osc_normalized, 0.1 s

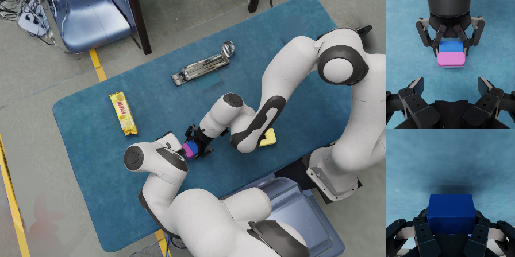R 297 236 43, -12 55 -83, -99 -17 3, 60. L 286 310 146, 7 -36 -93, -99 -16 -1, 85. Camera 52 346 1253, 26 -12 -96, -44 -90 0

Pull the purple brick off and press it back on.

[0.002, -0.001, -0.020, 0.000, 0.000, 0.000, 0.53, -0.001, -0.016, -0.017, 0.000, 0.000, 0.000, -1.00]
